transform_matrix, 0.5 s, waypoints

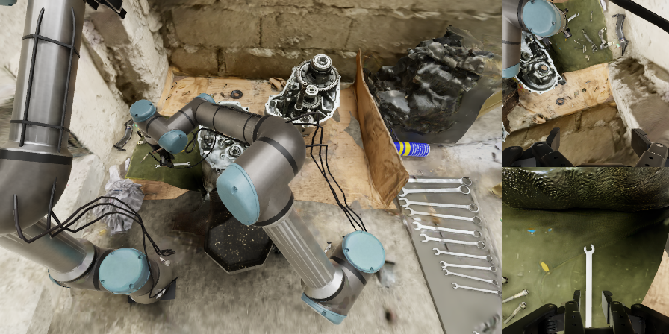R 437 279 38, -1 0 -100, -100 -1 1, 31. L 610 311 550, 37 -21 -91, 50 87 0, 88. Camera -135 -19 986, 48 -2 -88, -7 -100 -2
right matrix: 0.005 -1.000 -0.008 0.437 -1.000 -0.005 -0.004 0.279 0.004 0.008 -1.000 0.038; gripper: 0.031
left matrix: -0.786 0.497 0.367 0.610 0.453 0.868 -0.206 0.311 -0.421 0.004 -0.907 0.550; gripper: 0.088

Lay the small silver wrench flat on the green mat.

right matrix: 0.005 -1.000 -0.001 0.415 -1.000 -0.005 -0.004 0.242 0.004 0.001 -1.000 0.170; gripper: 0.088
left matrix: -0.786 0.496 0.368 0.610 0.451 0.868 -0.207 0.311 -0.422 0.003 -0.906 0.550
